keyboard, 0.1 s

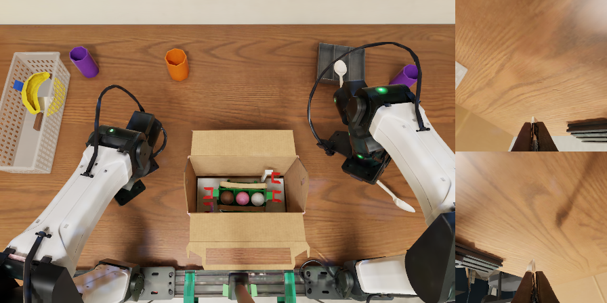R 323 648 174, 42 88 -22, 59 -8 80, 3. L -263 670 146, -53 84 -4, 58 33 -75, 3. Camera 788, 1 94 33, 100 -1 0

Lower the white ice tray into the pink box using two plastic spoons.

R> d3 f7 s5 k2 q1 l1 x3 L> a2 f8 s3 k1 j1 x3
